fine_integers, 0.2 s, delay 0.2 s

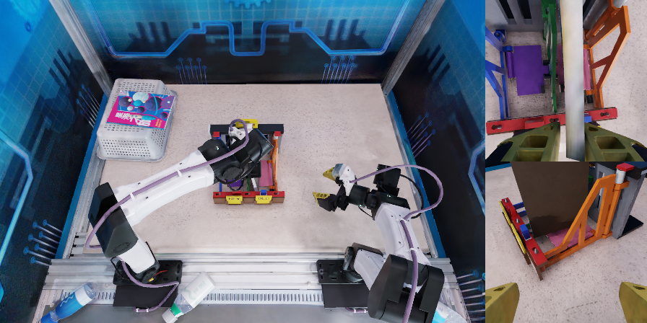R 228 -219 150, 48 79 -37, 85 -52 0, 69. L 261 5 217, 49 -19 -85, -8 -98 17, 13. Camera -151 12 970, 49 1 -87, 0 -100 -1
22769,-21895,14958,-19439,-10863,-13122,6938,26095,468,21675,28557,-465,7538,1313

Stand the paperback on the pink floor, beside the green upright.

22793,-21902,14984,-19438,-10873,-13134,7016,26352,546,20933,28167,-341,7756,0
